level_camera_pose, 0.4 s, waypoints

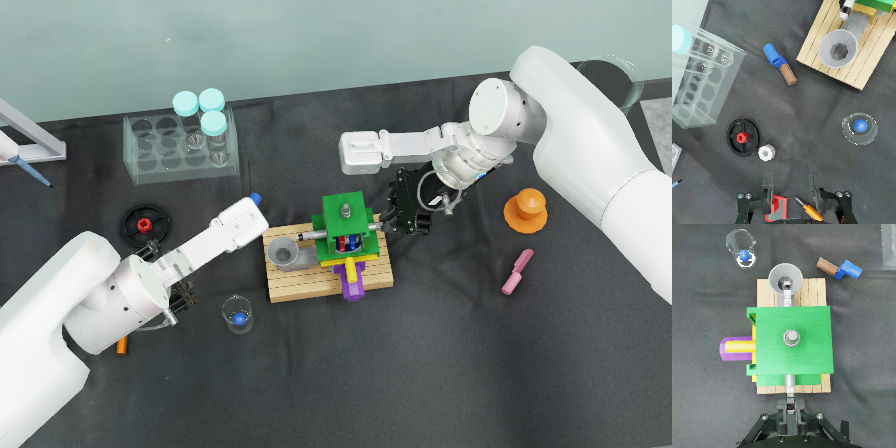R 70 962 477, -48 87 -7, -15 -1 99, 7. L -199 945 396, 2 87 49, 55 40 -73, 37. Camera 1083, 0 90 44, 100 0 0
R517740369452587493485499599007 L450736349502587549555540427037

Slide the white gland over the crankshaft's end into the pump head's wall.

R517740369452587493485499599000 L447739356492592537516538409038
